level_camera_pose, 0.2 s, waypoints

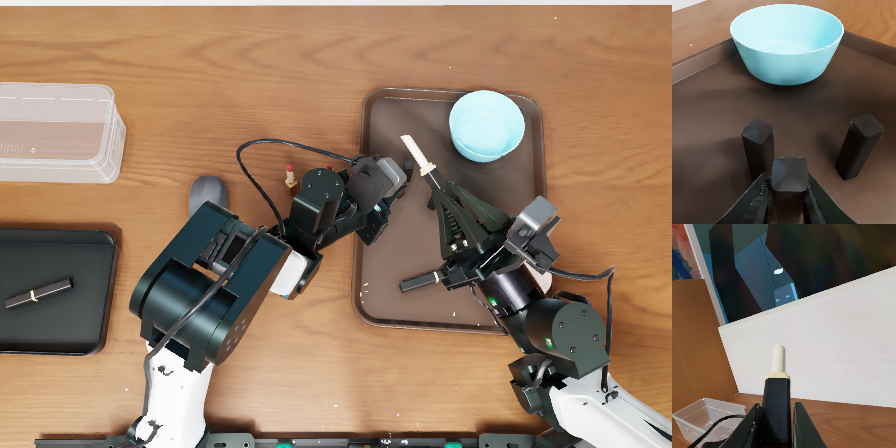R 122 622 255, -57 -30 77, 71 30 64, 14. L 94 851 363, 76 35 55, 59 -1 -81, 14. Camera 908, 0 94 34, 100 0 0
R531655314443470577571530564014 L523713341576535555559499419014

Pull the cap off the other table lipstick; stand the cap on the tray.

R531655314443470577571530564000 L521716340574539556561499420000
